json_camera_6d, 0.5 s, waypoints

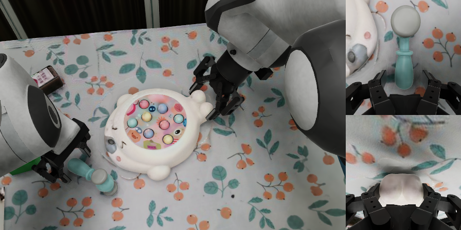R 71 -28 912, -52 62 59, 48 78 -40, 71. L -218 112 850, 22 57 79, -53 75 -39, 62. Camera 834, 0 -46 -89
{"right": {"position": [0.071, -0.028, 0.912], "rotation": [0.708, -0.076, 0.702, 0.483, 0.777, -0.403], "gripper": 0.071}, "left": {"position": [-0.218, 0.112, 0.850], "rotation": [0.817, 0.335, -0.470, -0.533, 0.750, -0.392], "gripper": 0.062}}

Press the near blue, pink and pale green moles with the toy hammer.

{"right": {"position": [0.071, -0.026, 0.918], "rotation": [0.709, -0.075, 0.701, 0.482, 0.777, -0.405], "gripper": 0.031}, "left": {"position": [-0.218, 0.112, 0.851], "rotation": [0.820, 0.331, -0.468, -0.530, 0.747, -0.401], "gripper": 0.062}}
